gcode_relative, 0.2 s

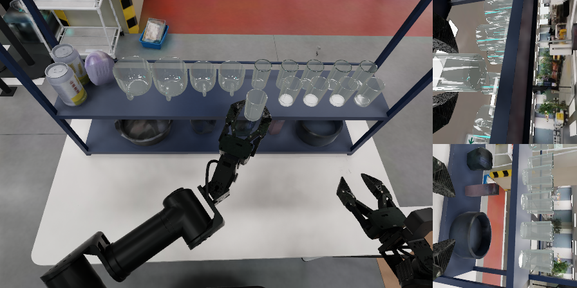R 404 -388 207, 96 14 -26, 15 -99 0, 58. L 573 -120 318, 88 -42 21, 43 90 -1, 51. Camera 148 16 849, 49 -5 -87, -3 -100 3

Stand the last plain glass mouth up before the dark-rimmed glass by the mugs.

T1 G91 G1 X0.0 Y0.0 Z0.0 A0.0 B0.0 C0.0 S58.5
T2 G91 G1 X-0.5 Y-1.8 Z-0.4 A0.3 B0.0 C-0.2 S35.9
